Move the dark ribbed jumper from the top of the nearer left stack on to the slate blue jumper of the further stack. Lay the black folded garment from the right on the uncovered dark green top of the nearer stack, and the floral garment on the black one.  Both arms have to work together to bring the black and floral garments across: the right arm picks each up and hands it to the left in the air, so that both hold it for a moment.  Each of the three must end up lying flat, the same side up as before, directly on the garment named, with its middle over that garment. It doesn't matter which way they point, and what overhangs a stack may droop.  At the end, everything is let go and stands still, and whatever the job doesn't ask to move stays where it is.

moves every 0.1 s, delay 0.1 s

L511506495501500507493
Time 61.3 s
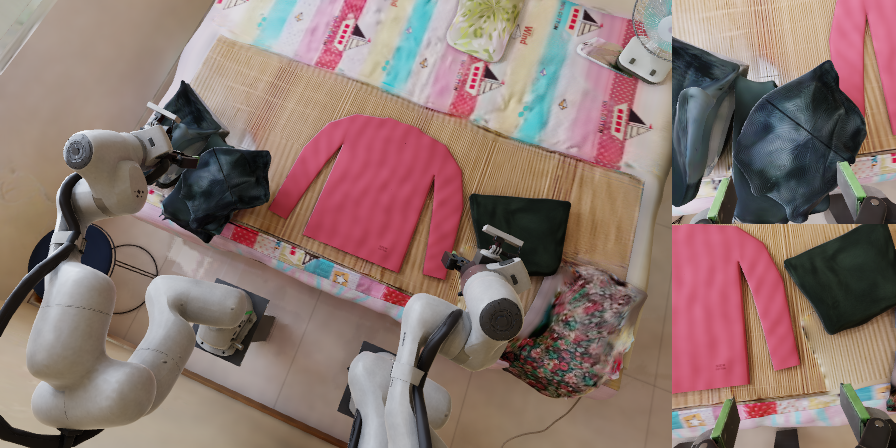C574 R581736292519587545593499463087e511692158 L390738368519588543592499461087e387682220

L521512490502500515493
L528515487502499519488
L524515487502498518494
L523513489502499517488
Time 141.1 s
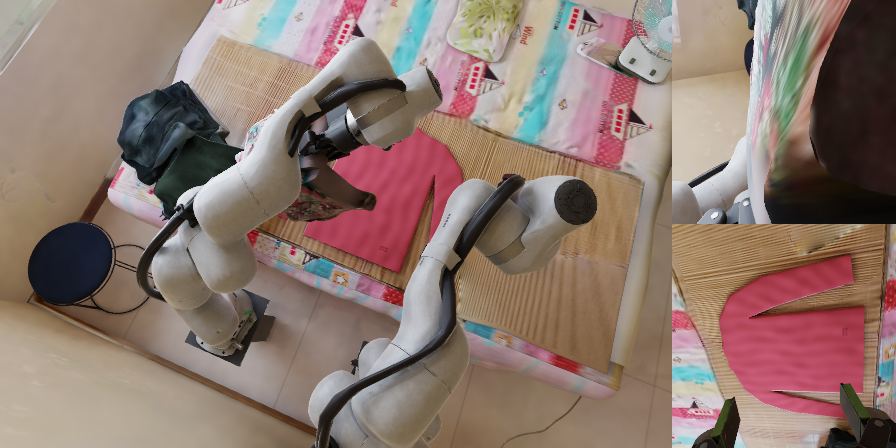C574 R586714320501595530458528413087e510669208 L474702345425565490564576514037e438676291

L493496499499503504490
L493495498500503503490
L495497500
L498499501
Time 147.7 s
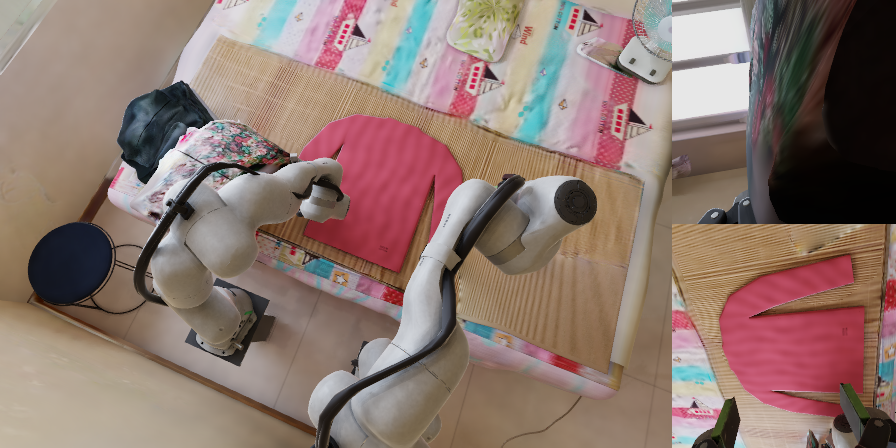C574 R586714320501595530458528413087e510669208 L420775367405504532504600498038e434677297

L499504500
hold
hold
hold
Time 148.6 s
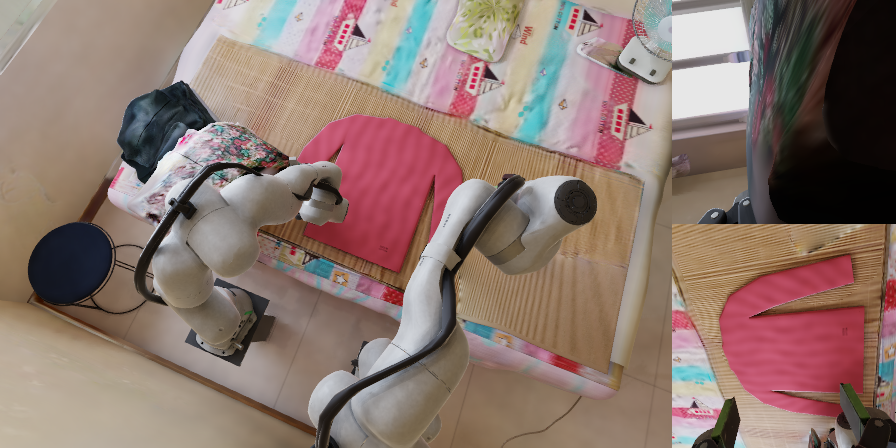C574 R586714320501595530458528413087e510669208 L419777365405504532503600498038e435677297

L496500492
L497501495500499499520
L498501497500499497520
L498502498499499494535
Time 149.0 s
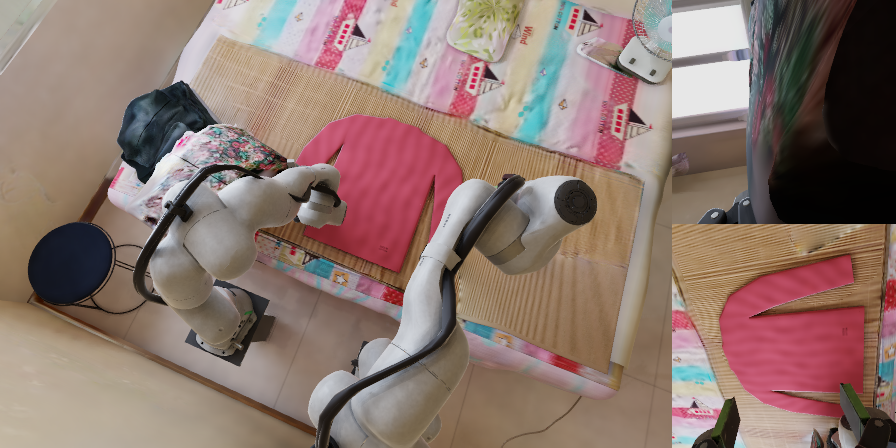C574 R586714320501595530458528413087e510669208 L418777363405505532504600499041e433676296

L499502499498500493528
L501502498496500489533
L504503496494500486524
L508505495494500483515
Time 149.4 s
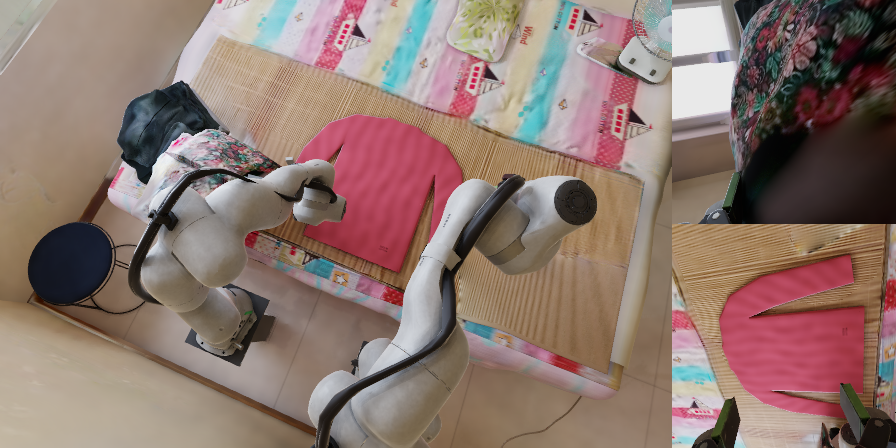C574 R586714320501595530458528413087e510669208 L418778363406514532514599496072e430673292

L511507494494500484506
L519510491494500485500
L524507489494500485500
L530499488495500487500
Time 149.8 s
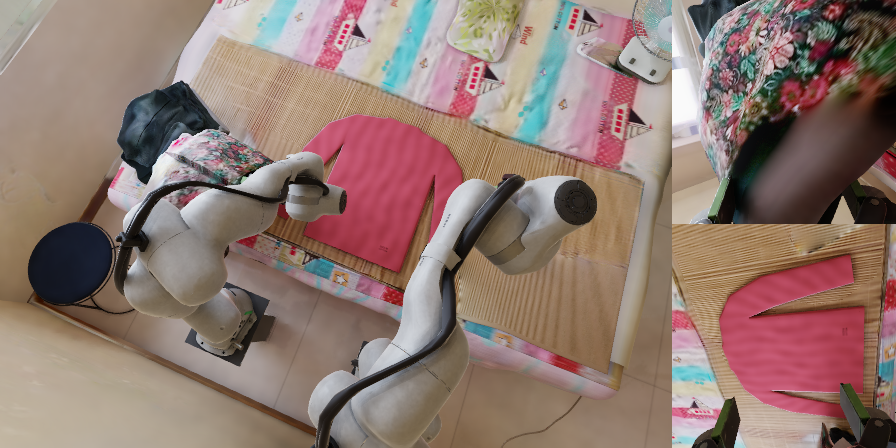C574 R586714320501595530458528413087e510669208 L425781361414541529539591487087e421668283

L530494488497499490500
L529495488497499493500
L517498492498499496500
L518484492
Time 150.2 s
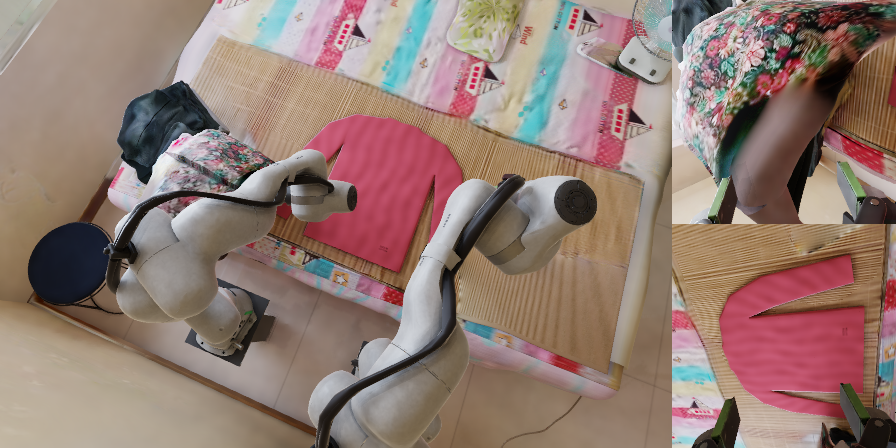C574 R586714320501595530458528413087e510669208 L437779357420554527551584483087e419667278

L526471489499500499500
L523476490
L506492495
L494507501
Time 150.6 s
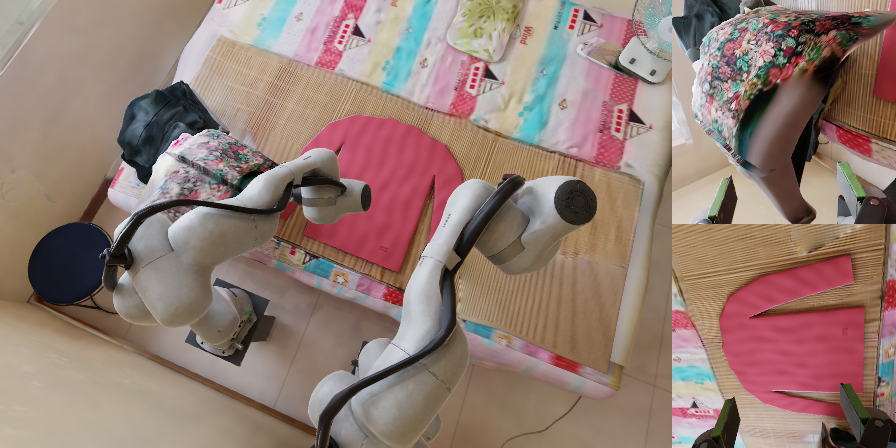C574 R586714320501595530458528413087e510669208 L446770354422555528553583483087e418667275

L499505501
hold
hold
hold
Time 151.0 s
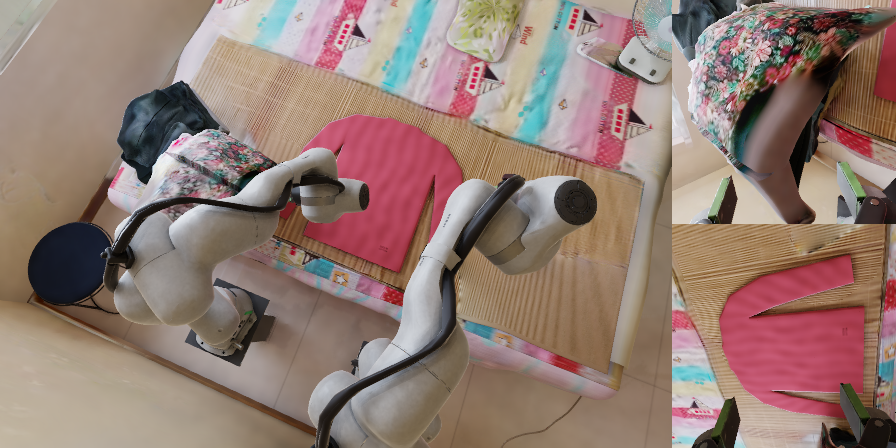C574 R586714320501595530458528413087e510669208 L444771354421555527553583483087e419667276

hold
hold
hold
hold
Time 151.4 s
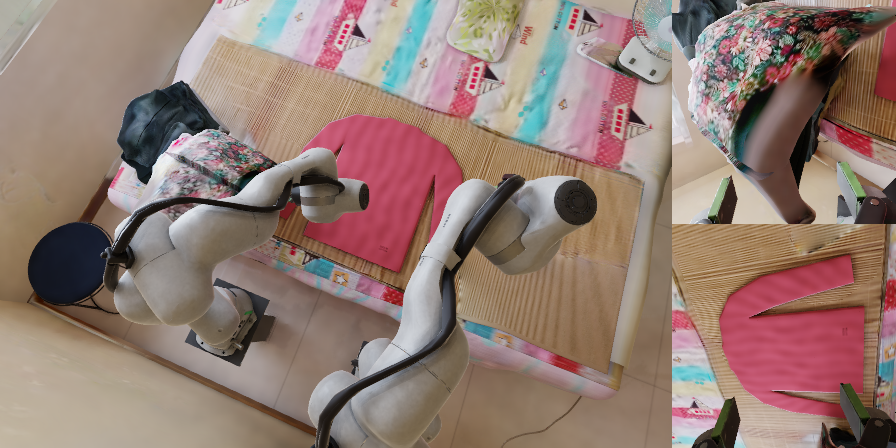C574 R586714320501595530458528413087e510669208 L444771354421555527553583483087e419667276

hold
hold
hold
hold
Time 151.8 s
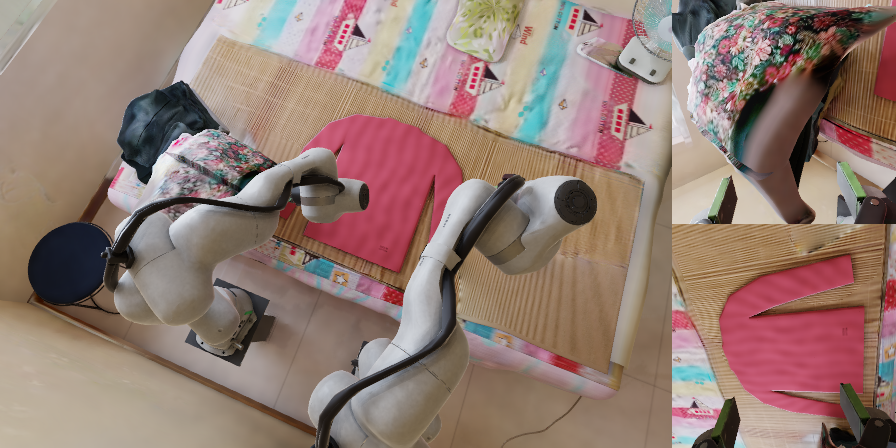C574 R586714320501595530458528413087e510669208 L444772354421555527553583483087e419667276

hold
hold
hold
hold
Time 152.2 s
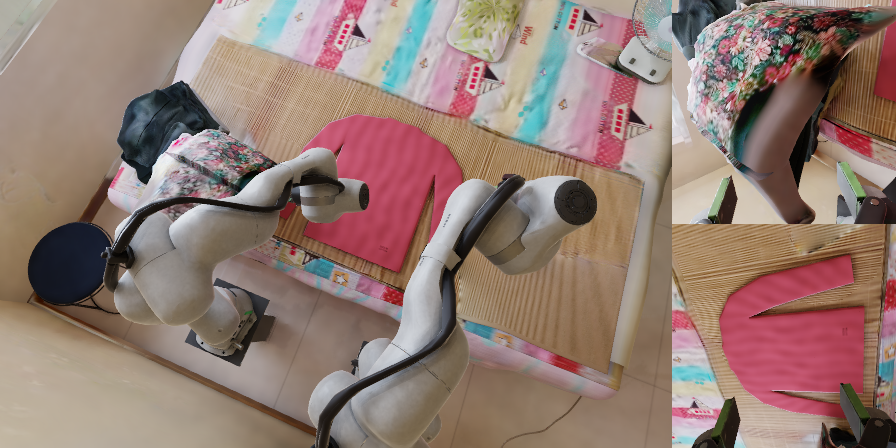C574 R586714320501595530458528413087e510669208 L444772354421555527553583483087e419667276

done
